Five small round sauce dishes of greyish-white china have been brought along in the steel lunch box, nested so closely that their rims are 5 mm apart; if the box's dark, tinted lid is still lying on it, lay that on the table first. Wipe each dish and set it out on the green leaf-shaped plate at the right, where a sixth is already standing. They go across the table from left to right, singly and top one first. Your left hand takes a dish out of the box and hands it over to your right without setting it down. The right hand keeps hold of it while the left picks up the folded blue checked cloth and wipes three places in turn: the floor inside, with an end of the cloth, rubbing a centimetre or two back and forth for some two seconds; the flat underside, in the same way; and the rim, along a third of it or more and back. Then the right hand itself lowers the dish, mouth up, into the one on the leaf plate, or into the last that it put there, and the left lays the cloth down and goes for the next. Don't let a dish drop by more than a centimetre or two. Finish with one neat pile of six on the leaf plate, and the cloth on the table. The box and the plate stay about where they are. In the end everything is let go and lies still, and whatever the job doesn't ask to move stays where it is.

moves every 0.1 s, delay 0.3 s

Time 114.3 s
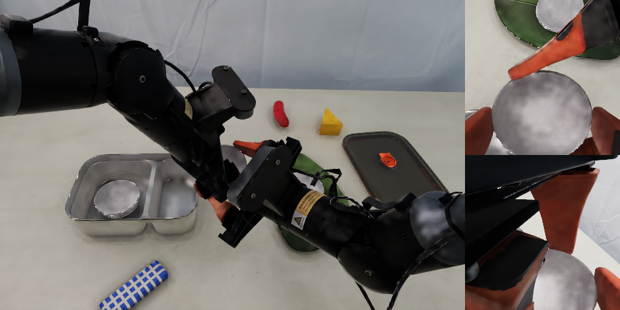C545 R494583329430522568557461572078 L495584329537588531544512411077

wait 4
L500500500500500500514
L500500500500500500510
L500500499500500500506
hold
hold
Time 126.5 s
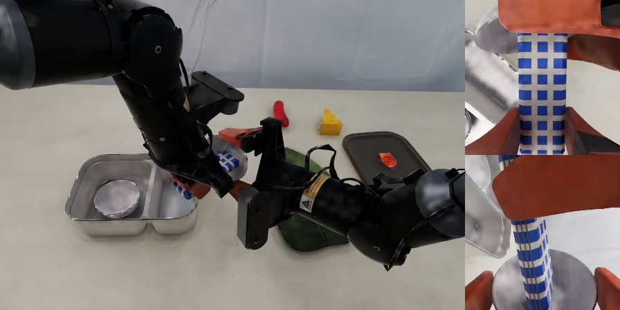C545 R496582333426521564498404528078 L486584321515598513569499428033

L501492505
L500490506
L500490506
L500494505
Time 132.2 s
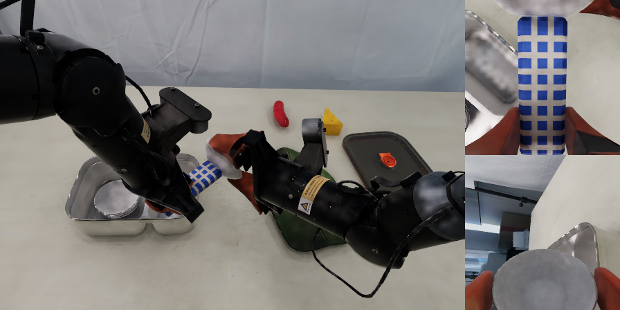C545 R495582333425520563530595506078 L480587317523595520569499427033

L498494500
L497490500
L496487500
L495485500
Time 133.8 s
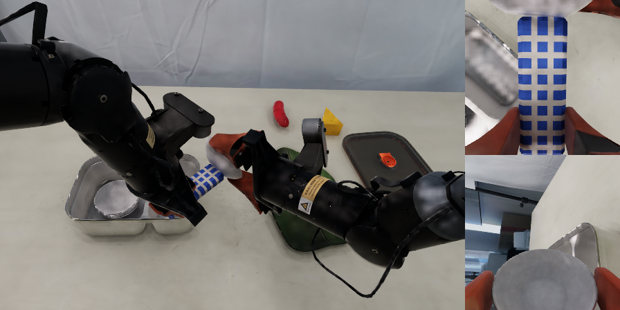C545 R495582333425519563529595506078 L480589317522595520569499427033

L497492501
L499499502
L501504502
L502507503
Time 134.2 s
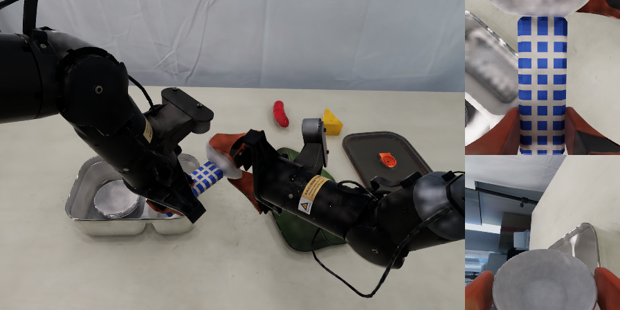C545 R495582333425519563529595506078 L480586316522595520568499427033

L502510503
L503513503
L498510499
L493506494
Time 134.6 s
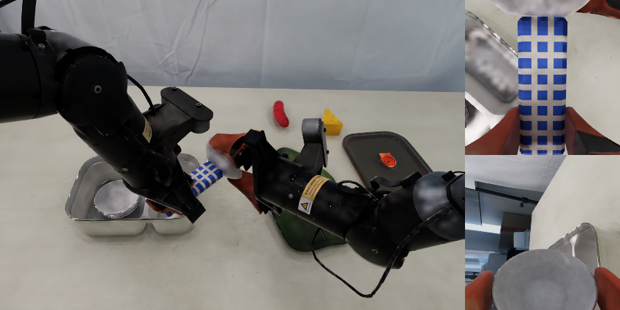C545 R495582333425519563529595506078 L480587316522595520569499427033

R500500500501500499490 L484503486
R500500500502499498490 L478500480
R500500500511497490490 L476495483
R500500500520495483490 L478491488
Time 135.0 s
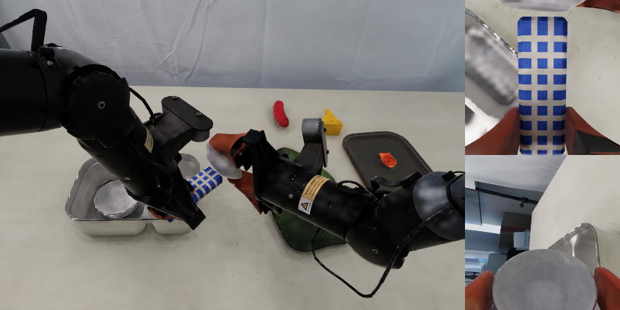C545 R495582333425519563529595506078 L479590316522595520569499427033

R500500501534492472490 L482486496
R500500501543490465490 L485485499
R501500501551489458490 L487484502
R501499501555488455490 L490482504
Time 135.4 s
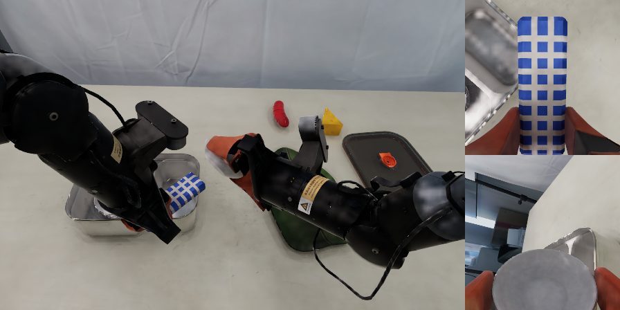C545 R495582333425519563539590519078 L473587311523595522569500427033

R501499502555488455490 L492485503
R501500502553488456490 L494488501
R501499502545490463490 L497493500
R501499502538491469490 L501496501
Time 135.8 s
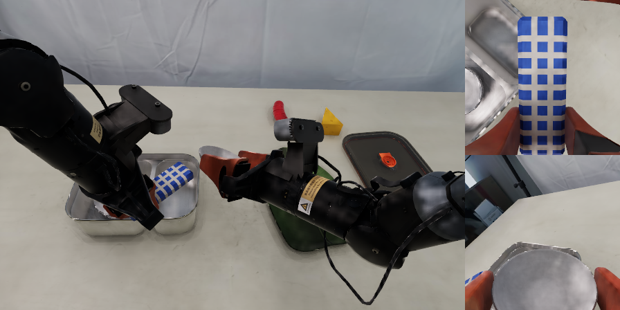C545 R495582333425520563565542564078 L470583313522595521569500427033

R502499502524495480490 L505499504498500501490
R502499503514497489490 L507501506497500502490
R502499503506499495490 L509503507496500503490
R502499503503500498490 L509505507496500503490
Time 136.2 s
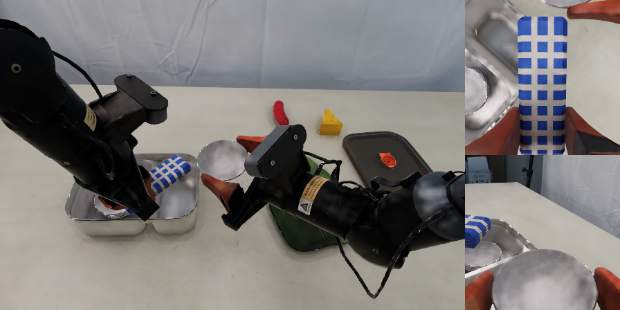C545 R495582332425520563560480578078 L469580314523595522569500427033

R502499503 L507504505497500503490
R502499503 L504504504498500502490
R502499503 L501502501
R501499502 L500502500
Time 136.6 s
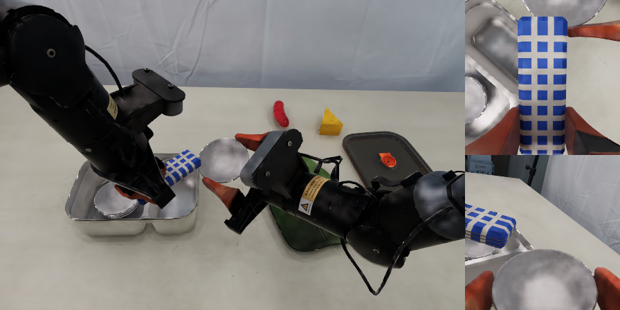C545 R495582332425521563556471577078 L473581317521596519569499427033

L499502499
L499502498
L499501498
L499502498
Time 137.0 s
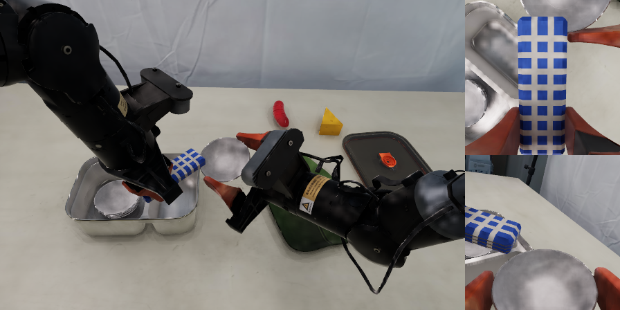C545 R495582333425521563556470577078 L474581318520596518569499427033

L498501499
L499501499
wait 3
L500505501
L500509502
L501513504499500501490
L502514505
L503510507
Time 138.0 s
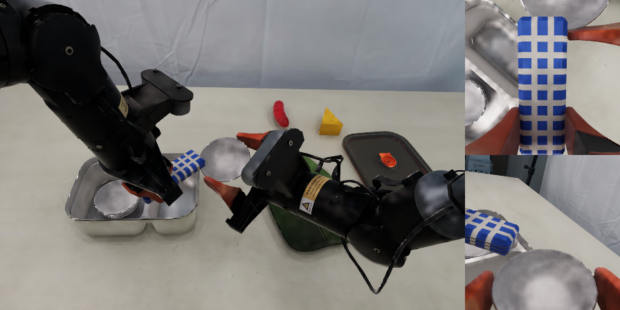C545 R495582333425521563556470577078 L474582317519597517569499427033

L503504508
L506500513
R499497500 L509497518
R498497499 L512494523
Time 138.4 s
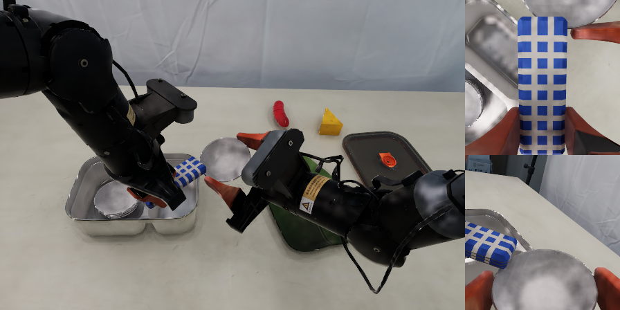C545 R496583333425521563556470577078 L474585318518597515569499427033

R498496499 L514493524
R498496499 L515493524
R498496499 L516493522
R499496499 L515494520
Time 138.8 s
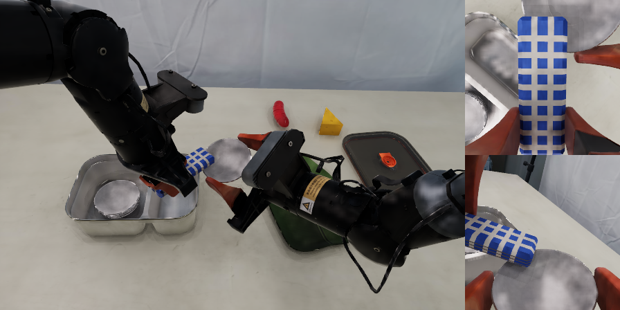C545 R496583333426522563556469577078 L477584323519597516569499427033

R499497500 L514495517
R499497500 L510497513
R499497500 L507498509
R499498500 L502501502
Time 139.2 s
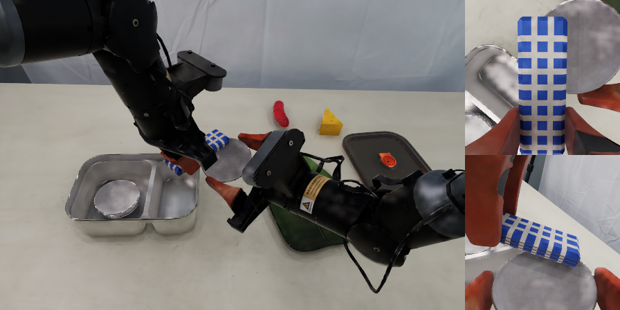C545 R496583333426522564557470577078 L483581330519597517568499427033

L498503497
L492506491
L487508485
L482511479
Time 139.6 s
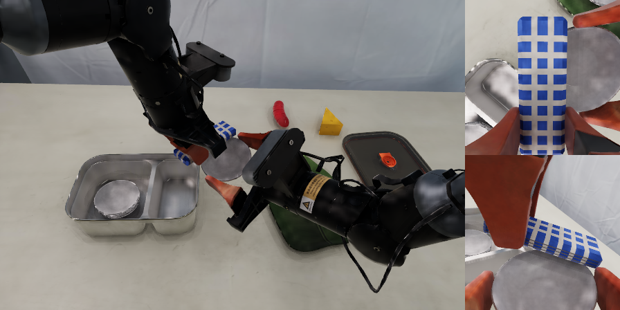C545 R496583333426521564557470577078 L485580333519597517569499427033

R502499502 L479514475
R503499503 L478515472
R503499503 L479515472
R503499503 L483514474
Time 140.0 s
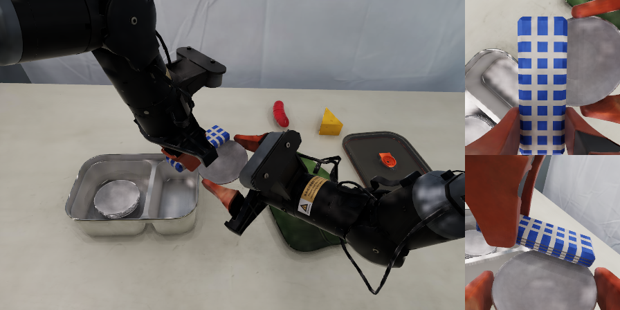C545 R495583332424521562555470578078 L481581330519596518569500428033

R502499502 L486512476
R501499501 L487509479
L487506481
R502501501 L486503481
